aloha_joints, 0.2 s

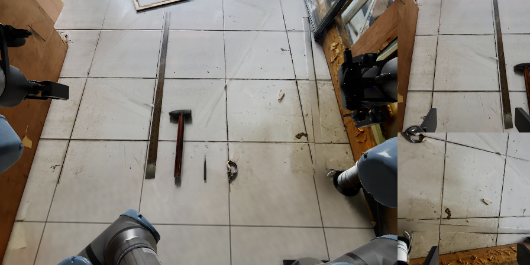R joints -67 -59 -115 -72 82 -76, 408 -317 386, 43 3 -90, 90 12 43, 88. L joints -44 -52 -111 -85 71 41, 369 363 430, 47 2 -88, 1 -100 -2, 88. Camera 41 18 892, 46 1 -89, 2 -100 -1
[-0.774, -0.912, -1.936, -1.492, 1.236, 0.723, 1.00, -1.171, -1.033, -1.999, -1.263, 1.429, -1.329, 1.00]

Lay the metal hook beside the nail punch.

[-0.774, -0.912, -1.936, -1.492, 1.236, 0.723, 1.00, -1.243, -0.935, -1.948, -1.345, 1.406, -1.164, 1.00]
